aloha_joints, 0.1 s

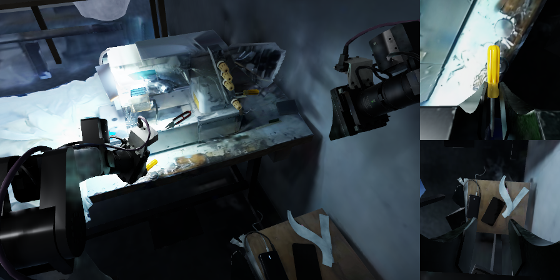R joints 21 87 94 -61 -3 1, 331 -175 250, 52 26 -81, 37 -93 -6, 42. L joints 12 91 48 -8 34 46, 373 316 58, 61 -44 -65, -67 -73 -13, 15. Camera -105 122 664, 70 0 -71, 0 -100 0
[0.217, 1.596, 0.834, -0.148, 0.602, 0.802, 0.17, 0.359, 1.523, 1.644, -1.068, -0.061, 0.015, 0.48]

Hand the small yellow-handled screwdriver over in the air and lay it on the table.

[0.156, 1.581, 0.799, -0.003, 0.606, 0.866, 0.00, 0.390, 1.576, 1.587, -0.889, -0.176, -0.086, 0.48]
